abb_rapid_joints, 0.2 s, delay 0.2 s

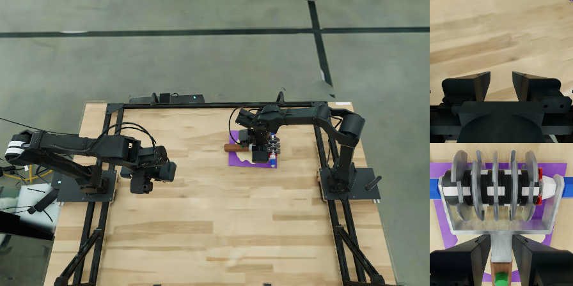R joints -28 109 68 -48 0 -25, 161 -165 34, 1 2 -100, -100 6 -1, 24. L joints -3 71 55 -59 0 99, 2 208 151, 0 -26 -97, -16 -95 26, 33. Camera -291 4 1042, 43 1 -91, -1 -100 -1
T_ROB_R: MoveAbsJ [-27.8,109.1,68.2,-47.8,0.0,-25.2], vmax, fine, tool0;
T_ROB_R: g_MoveTo 24.1;
T_ROB_L: MoveAbsJ [-2.6,70.8,54.9,-58.7,-0.4,99.1], vmax, fine, tool0;
T_ROB_L: g_MoveTo 32.7;

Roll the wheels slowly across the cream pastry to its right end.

T_ROB_R: MoveAbsJ [-27.7,109.1,68.1,-47.8,0.0,-25.1], vmax, fine, tool0;
T_ROB_R: g_MoveTo 37.1;
T_ROB_L: g_MoveTo 32.8;
